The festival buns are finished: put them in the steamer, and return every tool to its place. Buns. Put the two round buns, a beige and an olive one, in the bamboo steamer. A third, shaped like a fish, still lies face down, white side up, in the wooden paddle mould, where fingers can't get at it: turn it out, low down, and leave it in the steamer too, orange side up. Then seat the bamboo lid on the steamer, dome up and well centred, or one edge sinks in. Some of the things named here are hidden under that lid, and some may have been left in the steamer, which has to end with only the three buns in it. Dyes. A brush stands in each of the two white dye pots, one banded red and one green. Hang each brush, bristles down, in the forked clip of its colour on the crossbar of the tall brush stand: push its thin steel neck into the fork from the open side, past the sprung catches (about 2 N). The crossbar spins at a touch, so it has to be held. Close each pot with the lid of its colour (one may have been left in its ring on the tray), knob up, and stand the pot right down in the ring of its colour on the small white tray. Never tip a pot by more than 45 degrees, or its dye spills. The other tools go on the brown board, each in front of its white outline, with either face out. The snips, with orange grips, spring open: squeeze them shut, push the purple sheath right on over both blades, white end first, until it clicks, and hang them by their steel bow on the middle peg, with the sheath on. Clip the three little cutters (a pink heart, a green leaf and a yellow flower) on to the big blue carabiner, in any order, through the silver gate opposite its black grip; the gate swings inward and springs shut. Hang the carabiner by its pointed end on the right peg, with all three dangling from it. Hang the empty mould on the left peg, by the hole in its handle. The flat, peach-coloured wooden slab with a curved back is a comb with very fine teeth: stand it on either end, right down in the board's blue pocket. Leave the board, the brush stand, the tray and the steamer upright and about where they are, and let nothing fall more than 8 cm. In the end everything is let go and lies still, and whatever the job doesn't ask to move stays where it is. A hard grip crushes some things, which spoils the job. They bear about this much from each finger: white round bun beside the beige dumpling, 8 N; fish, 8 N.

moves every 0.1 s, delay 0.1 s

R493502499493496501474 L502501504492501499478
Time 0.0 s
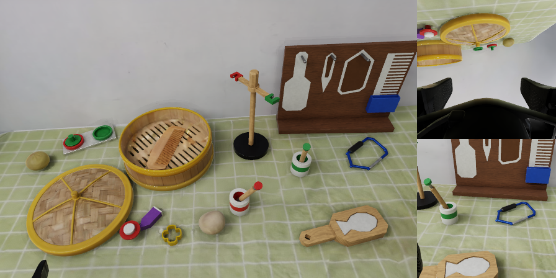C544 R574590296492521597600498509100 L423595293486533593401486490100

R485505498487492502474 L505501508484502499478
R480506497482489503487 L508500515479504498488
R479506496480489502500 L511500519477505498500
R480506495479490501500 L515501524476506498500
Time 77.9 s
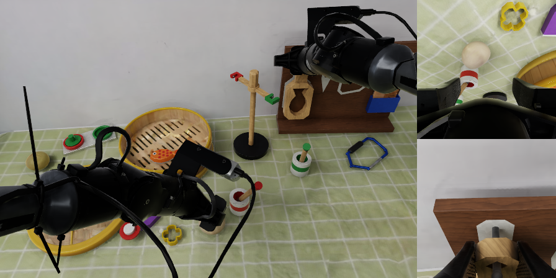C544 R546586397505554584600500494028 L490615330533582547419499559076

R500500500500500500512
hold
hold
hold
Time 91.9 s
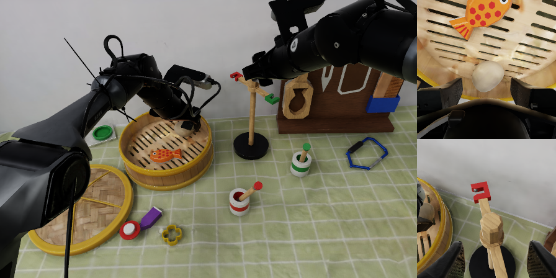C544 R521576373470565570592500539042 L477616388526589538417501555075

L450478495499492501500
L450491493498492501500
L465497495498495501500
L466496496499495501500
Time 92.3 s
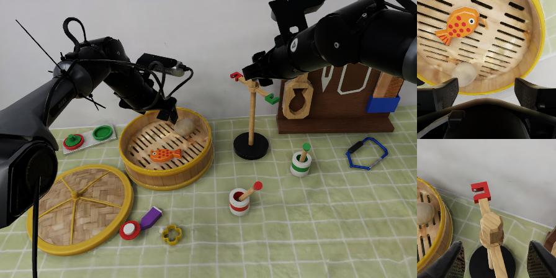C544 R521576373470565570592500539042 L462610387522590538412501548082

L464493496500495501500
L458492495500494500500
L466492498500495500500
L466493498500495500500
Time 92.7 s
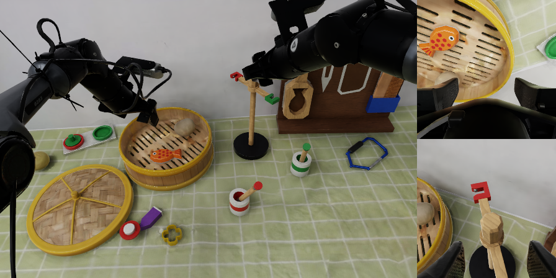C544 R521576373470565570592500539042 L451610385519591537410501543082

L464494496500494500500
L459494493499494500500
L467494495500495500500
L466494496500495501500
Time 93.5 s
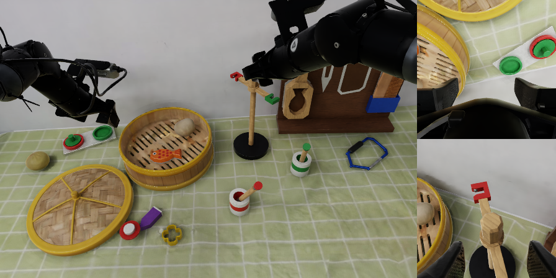C544 R521576373470565570592500539042 L428609384514591539405501530082

L465499489497493500500
L460501488496492500500
L468500489497494501500
L468502488496493501500
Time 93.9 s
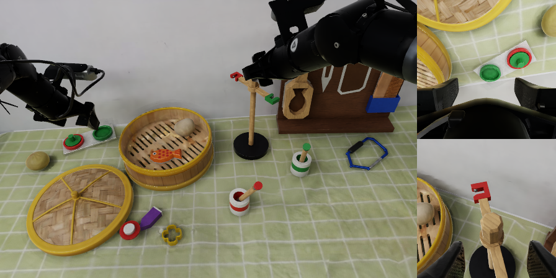C544 R521576373470565570592500539042 L416609382511592538403502523082

L465506487496491501500
L459508485495490501500
L466507486495491501500
L467508486495491501500
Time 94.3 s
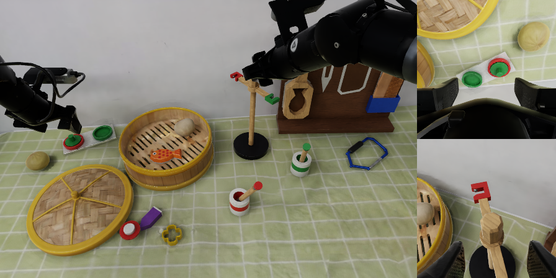C544 R521576373470565570592500539042 L406610379507592537401502515082

L469511486494491501500
L470512486494491501500
L471512486494491501500
L477508489495493501500
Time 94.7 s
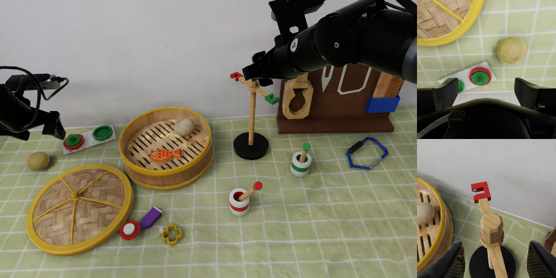C544 R521576373470565570592500539042 L398612377503594535400501507082

L482506490496495500500
L484505492497496500500
L486503493497496501500
L487503494497496501500
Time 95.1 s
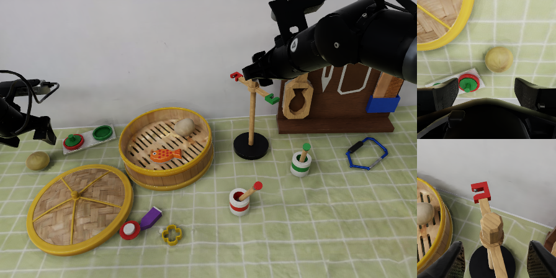C544 R521576373470565570592500539042 L391615374501595532400501500082

L488503494497496501500
L488503494497496500500
L488502494497496500500
L490501494498497501500
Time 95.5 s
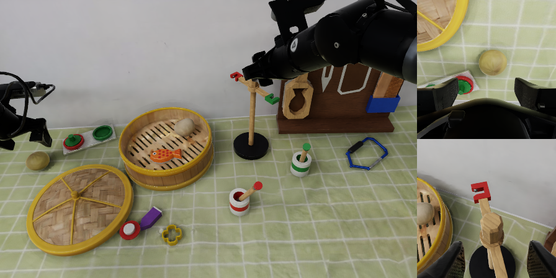C544 R521576373470565570592500539042 L388616374500595531400501497082

L493501495
L495501496
L496500496
L496500496
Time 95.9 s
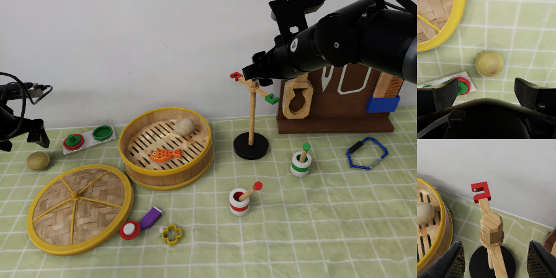C544 R521576373470565570592500539042 L387616373499595531400501496082

L496500496
L497500497
L498499498
L499499498
hold
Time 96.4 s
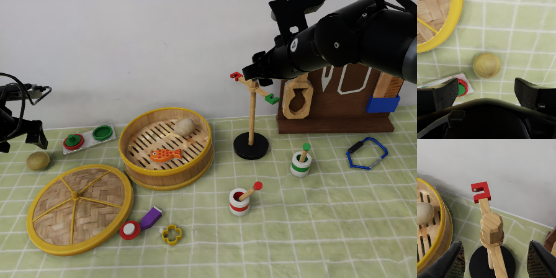C544 R521576373470565570592500539042 L386616373498595530400500495082

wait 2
L500510501
L500519503
L500518504
L500522506
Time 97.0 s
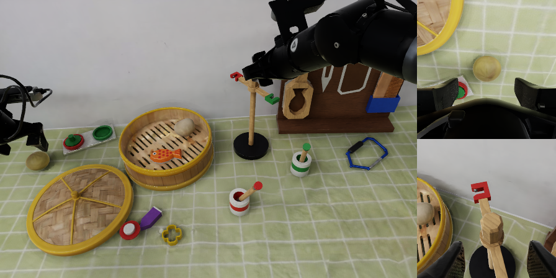C544 R521576373470565570592500539042 L386618372498596529400500494082

L500523506
L500522507
L501520507
L502517506
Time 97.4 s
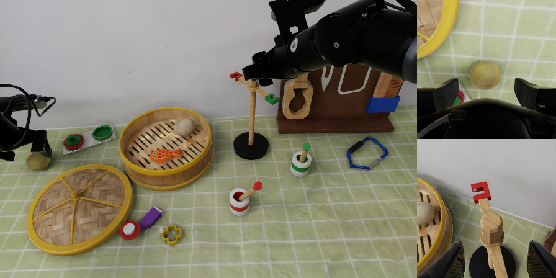C544 R521576373470565570592500539042 L385624372498596529400500493082

L503515506
L503514506
L503514506
L502514506
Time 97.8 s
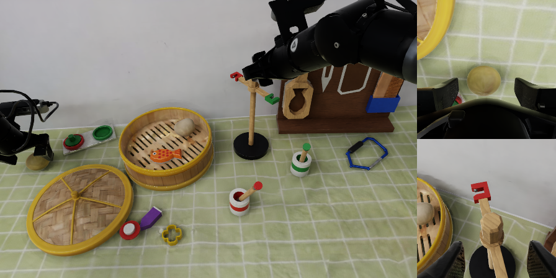C544 R521576373470565570592500539042 L385627373498596529400500493082

L503513506
L503510505
L504507505
L504505505
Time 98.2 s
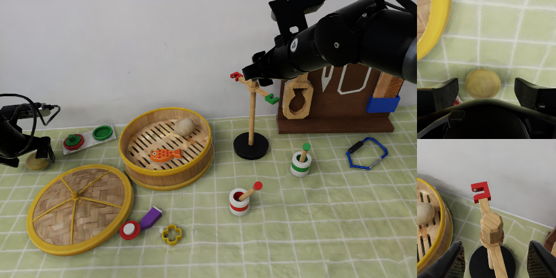C544 R521576373470565570592500539042 L385630373497596529400499493082

L504505505
L504505505501501499495
L504505505501501499495
L503504504501501499495
L502500504501501500495
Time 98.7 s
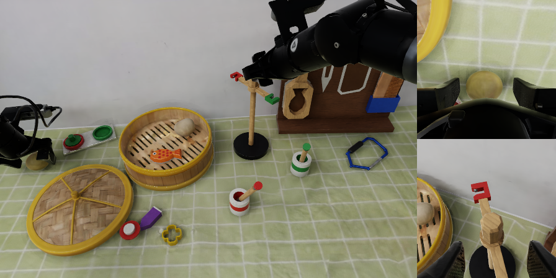C544 R521576373470565570592500539042 L385631373498596528400500493077

L500498503501501500495
L500498502501500500495
L500499501500500500495
L499499500500500500495
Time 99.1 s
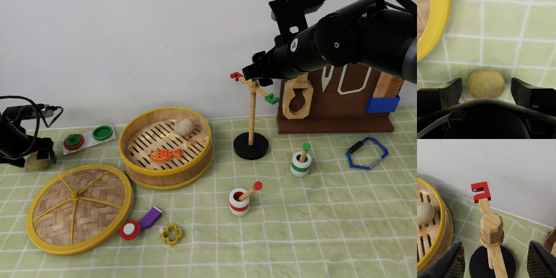C544 R521576373470565570592500539042 L386631374499596529400500494070

L499499500500500500495
L500500499500500500495
L500500499500500500495
L500500500500500500495
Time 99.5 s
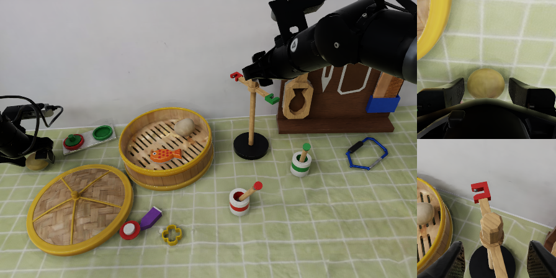C544 R521576373470565570592500539042 L386631374499596530400500494063

hold
hold
hold
hold
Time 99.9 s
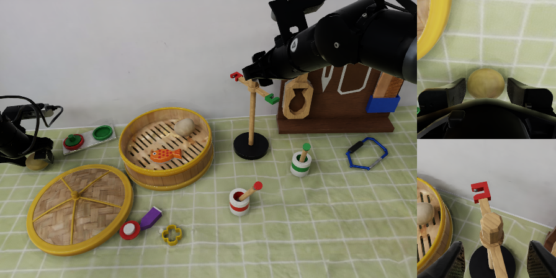C544 R521576373470565570592500539042 L386631374499596530400500494060

hold
L500500499500500500495
L500500499500500500495
L500500500500500500495
L500500500500500500495
L500500500500500500495
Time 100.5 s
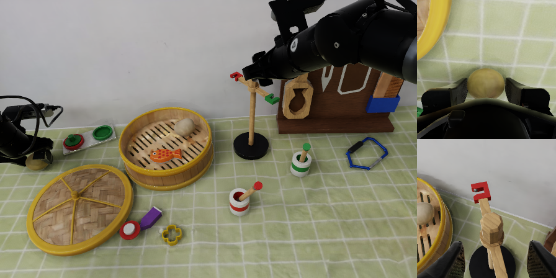C544 R521576373470565570592500539042 L386631374499596530400500494055

L500500500500500500495
L500500500500500500495
L500500500500500500495
L500500500500500500495
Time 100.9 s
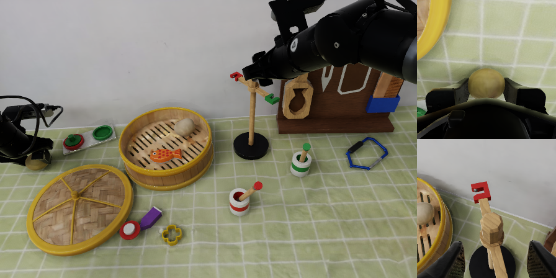C544 R521576373470565570592500539042 L386631374499596530400500494047

hold
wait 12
L502487500
L503474500
L520463502500502500500
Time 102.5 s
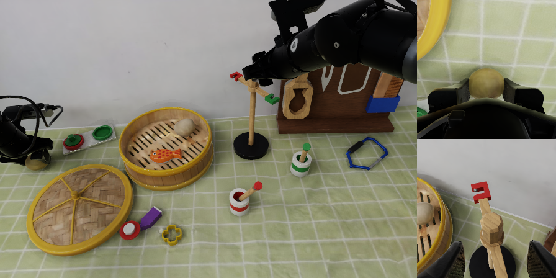C544 R521576373470565570592500539042 L386630374499596530400500494044

L536455506502504500500
L545459507502504501500
L544466507502504501500
L539472504501504501500
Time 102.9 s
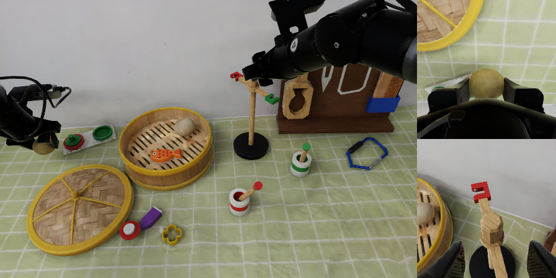C544 R521576373470565570592500539042 L397618377501595532400501499044

L524483501
L523483501
L527482502500502501500
L534477503501503501500
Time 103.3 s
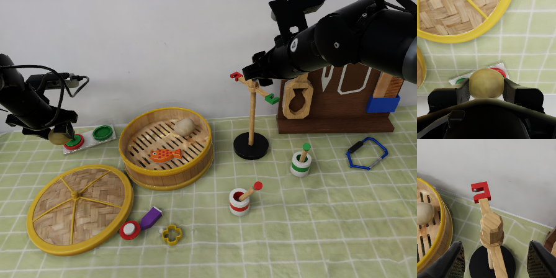C544 R521576373470565570592500539042 L407613378502595532400501502044

L526481503
L527483503501502501500
L530486503500502501500
L536486504500503501500
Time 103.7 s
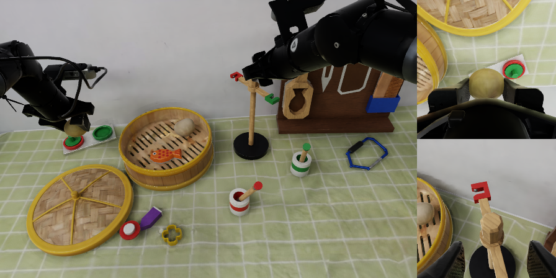C544 R521576373470565570592500539042 L418609380503594533400501506044

L528488503
L529492502500503501500
L531496502499503501500
L537497503499503501500
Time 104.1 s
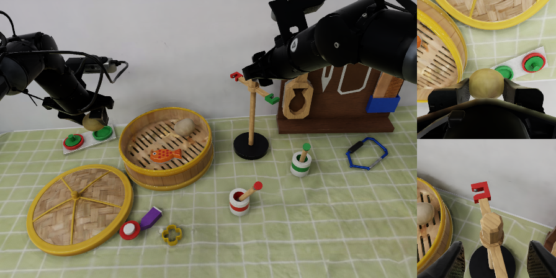C544 R521576373470565570592500539042 L429607381505594534401501511044

L527499502
L528504501498502502500
L530507502498502502500
L535509503498502502500
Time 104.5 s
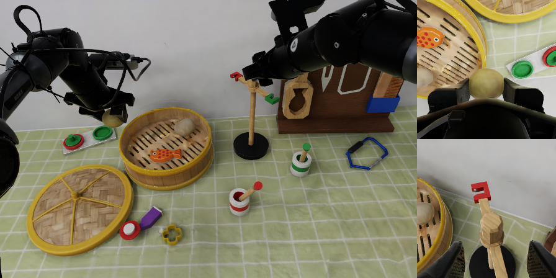C544 R521576373470565570592500539042 L440606382506594533401501515044

L526507501
L526510501498502501500
L527512502498502501500
L528514503498502502500
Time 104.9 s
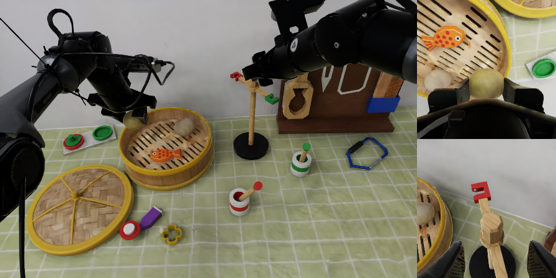C544 R521576373470565570592500539042 L451609383507594532402501518044

L520510501
L510513500
L502516500
L497519501499499501500
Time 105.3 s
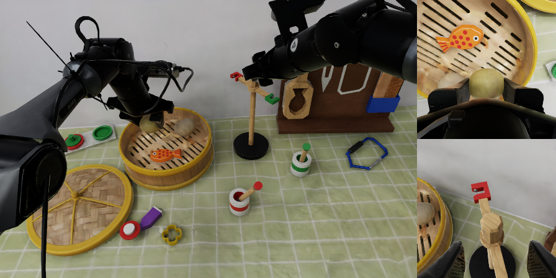C544 R521576373470565570592500539042 L459613383508595530402501521044

L497518501
L498516501
L498513502
L497511502499500502500
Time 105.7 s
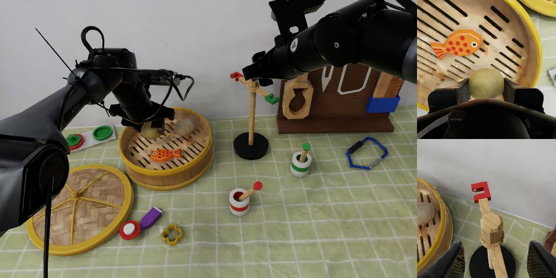C544 R521576373470565570592500539042 L459618383507595530402501521044

L497512501
L497511501
L497510502
L497508502
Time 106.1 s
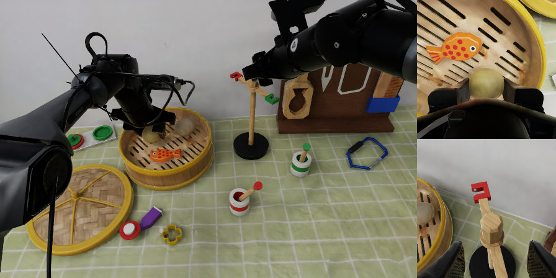C544 R521576373470565570592500539042 L459621383507596528402501521044

L497506501
L497504500
L497503501
L497502501
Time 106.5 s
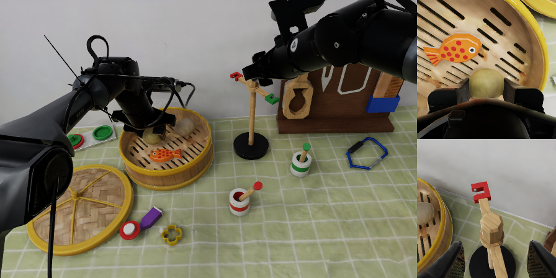C544 R521576373470565570592500539042 L459623383507596528402501520044

L497502501
L498502501
L498501501
hold
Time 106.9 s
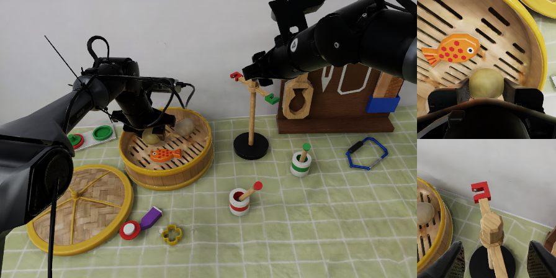C544 R521576373470565570592500539042 L458623383506596529402500521044

hold
hold
hold
L500499500500500500517
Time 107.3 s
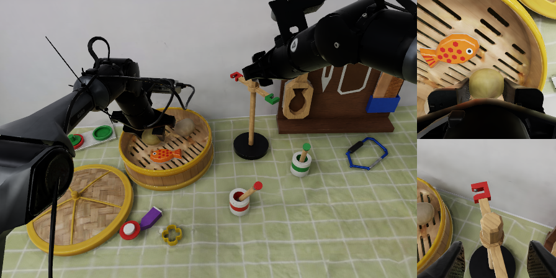C544 R521576373470565570592500539042 L458623383506596528402500521044

L500499500500500500517
L500499500500500500510
hold
hold
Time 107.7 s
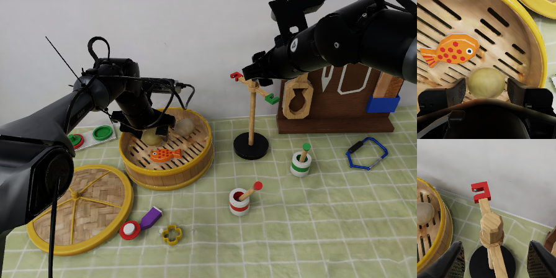C544 R521576373470565570592500539042 L458623383506596528402500521060

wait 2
L501485500501500499500
L500471500502500499500
L505460494505502501495
L509454488508505502495
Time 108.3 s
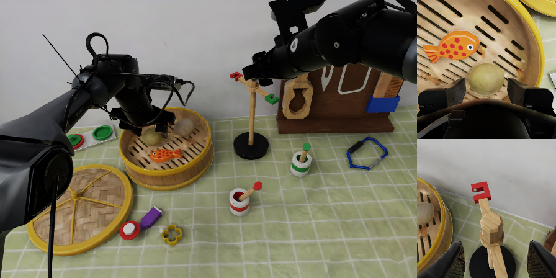C544 R521576373470565570592500539042 L458620384506595530402500521060

L509459486508506503495
L515470482511510504495
L519479478514513506495
L522485475517516506495
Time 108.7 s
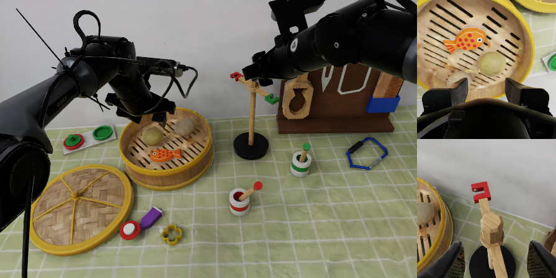C544 R521576373470565570592500539042 L461607378505592538404494526053

L523486475519518506495
L523488476519519505495
L523489476519519504495
L523492476519520503495
